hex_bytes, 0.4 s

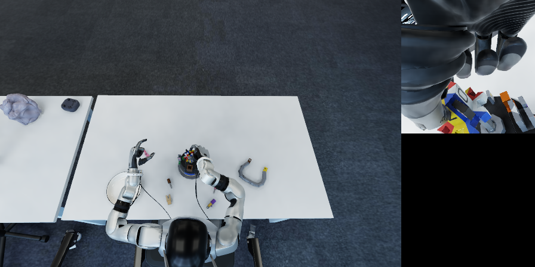R -34 918 380, -86 49 15, 19 3 98, 29, tips -40 73 130, -38 115 129, -32 75 77, -47 78 73, -57 81 60. L -217 842 377, 86 -3 52, -46 -51 73, 60, tips 9 62 135, 6 137 131, 14 81 76, 29 84 75, 42 84 66. Camera 1121, 2 88 48, 100 -2 0

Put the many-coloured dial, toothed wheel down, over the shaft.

7FD7F28098057FC7F6FFF8008008008008008008008008008008008008008008008008008008008008003E0800800800800800800800800800800800800800800800
